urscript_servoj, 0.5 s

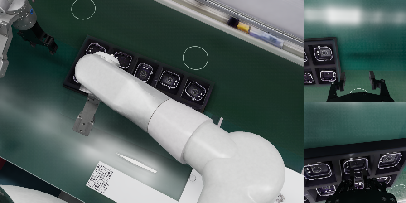R joints 71 -2 -103 -70 -33 -12 58, 398 148 46, 21 19 -96, -14 98 16, 16. L joints -87 62 105 -94 25 -51 -61, 388 328 127, 0 0 -100, -9 100 0, 49. Camera 171 -111 953, 25 13 -96, 46 -89 0
servoj([1.2360, -0.0421, -1.7991, -1.2232, -0.5683, -0.2098, 1.0157]) # right
rq_move(197) # right
servoj([-1.5261, 1.0861, 1.8409, -1.6467, 0.4426, -0.8846, -1.0651]) # left
rq_move(79) # left

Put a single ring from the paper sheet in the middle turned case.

servoj([1.1915, -0.0560, -1.7992, -1.1821, -0.6102, -0.2200, 0.9982]) # right
rq_move(143) # right
rq_move(77) # left
